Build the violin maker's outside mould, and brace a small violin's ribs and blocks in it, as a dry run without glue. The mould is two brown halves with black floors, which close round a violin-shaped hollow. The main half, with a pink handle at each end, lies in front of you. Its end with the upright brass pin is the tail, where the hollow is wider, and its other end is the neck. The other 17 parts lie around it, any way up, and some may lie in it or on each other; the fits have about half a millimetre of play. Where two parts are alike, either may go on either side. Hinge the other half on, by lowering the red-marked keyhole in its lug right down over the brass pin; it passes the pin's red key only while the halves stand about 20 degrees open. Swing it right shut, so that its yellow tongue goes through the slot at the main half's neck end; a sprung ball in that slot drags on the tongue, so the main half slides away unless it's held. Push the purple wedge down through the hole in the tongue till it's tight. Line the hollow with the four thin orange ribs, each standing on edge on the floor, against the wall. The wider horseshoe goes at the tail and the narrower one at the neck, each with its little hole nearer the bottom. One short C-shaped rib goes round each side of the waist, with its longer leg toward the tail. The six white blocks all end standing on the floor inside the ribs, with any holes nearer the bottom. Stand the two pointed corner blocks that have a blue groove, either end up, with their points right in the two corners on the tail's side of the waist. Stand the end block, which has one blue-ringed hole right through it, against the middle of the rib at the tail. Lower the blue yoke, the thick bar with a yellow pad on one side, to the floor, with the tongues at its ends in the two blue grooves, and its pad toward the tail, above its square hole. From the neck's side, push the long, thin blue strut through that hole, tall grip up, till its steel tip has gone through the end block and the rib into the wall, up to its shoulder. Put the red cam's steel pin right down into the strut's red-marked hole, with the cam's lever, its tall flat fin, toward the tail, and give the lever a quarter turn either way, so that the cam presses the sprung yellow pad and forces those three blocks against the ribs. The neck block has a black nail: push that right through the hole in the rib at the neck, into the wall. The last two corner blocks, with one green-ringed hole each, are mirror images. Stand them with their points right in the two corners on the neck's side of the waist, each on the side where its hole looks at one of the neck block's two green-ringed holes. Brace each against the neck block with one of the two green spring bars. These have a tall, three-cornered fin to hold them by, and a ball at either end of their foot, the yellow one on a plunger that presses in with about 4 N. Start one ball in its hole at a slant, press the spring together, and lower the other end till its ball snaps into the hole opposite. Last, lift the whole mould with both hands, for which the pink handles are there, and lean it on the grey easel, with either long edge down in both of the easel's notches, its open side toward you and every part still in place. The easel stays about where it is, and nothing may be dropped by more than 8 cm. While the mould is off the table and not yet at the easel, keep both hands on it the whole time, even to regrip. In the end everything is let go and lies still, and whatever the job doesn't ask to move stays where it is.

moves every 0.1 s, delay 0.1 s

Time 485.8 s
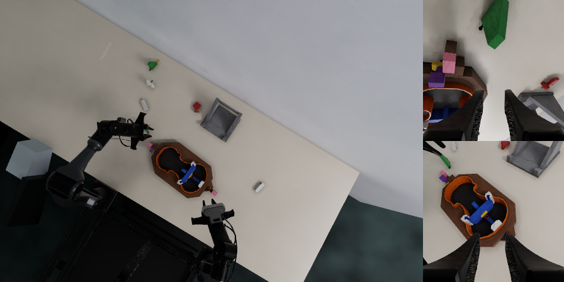C585 R497770212475575561597522512029 L429801286547588504533479592026

R512493470503520508500 L508504517515520508500
R508497481502514505500 L509505518515521508500
R505498491501507502500 L510505518515521508500
R503497499501503500500 L512505518515520508500
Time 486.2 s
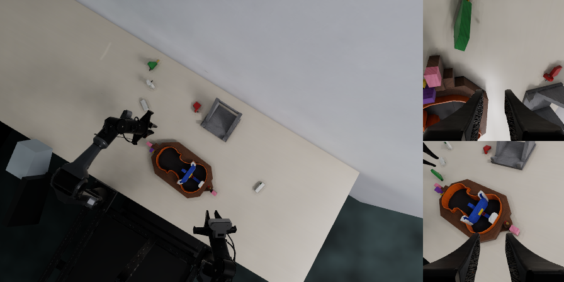C585 R500768203481573566595530494029 L432801290541591507554470579026

R503498500 L512506518515520508500
R503498500 L513506520516520507500
R503497501 L514506521516520507500
R503497501 L516506521516520507500
